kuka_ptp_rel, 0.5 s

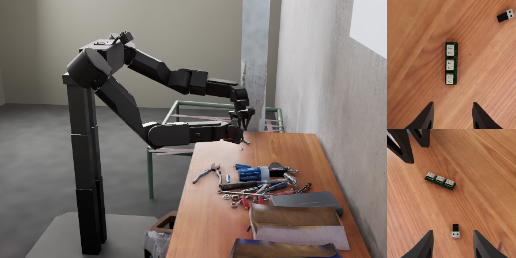R joints -42 -6 28 -46 -12 37 29, 575 121 64, 40 73 -55, 88 -48 0, 36. L joints 57 -24 -43 38 42 -51 -69, 589 255 65, 12 -20 -97, -81 -59 2, 36. Camera 583 -1760 794, -11 93 -34, 99 11 0

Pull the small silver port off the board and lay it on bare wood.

R: PTP_REL {A1 0.57, A2 1.42, A3 0.91, A4 -3.18, A5 -2.76, A6 -0.48, A7 2.17}
R: GRIP(36.1)
L: PTP_REL {A1 0.05, A2 -0.56, A3 0.84, A4 1.87, A5 2.12, A6 0.62, A7 -3.31}
L: GRIP(36.5)
